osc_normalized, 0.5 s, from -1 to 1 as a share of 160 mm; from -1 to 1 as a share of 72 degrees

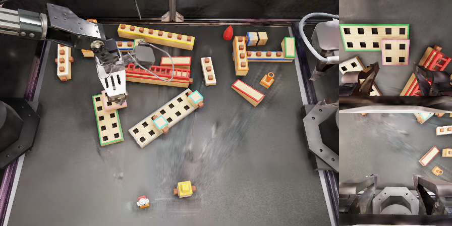R -4 -278 287, -1 31 -95, 100 2 -1, 54. L 115 151 67, 0 -1 -100, 96 28 0, 68. Camera -254 2 729, 41 0 -91, 1 -100 0

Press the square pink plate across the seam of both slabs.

[0.000, 0.000, 0.000, 0.000, 0.000, 0.000, -0.56, 0.003, -0.003, -0.073, 0.004, -0.008, 0.001, -1.00]
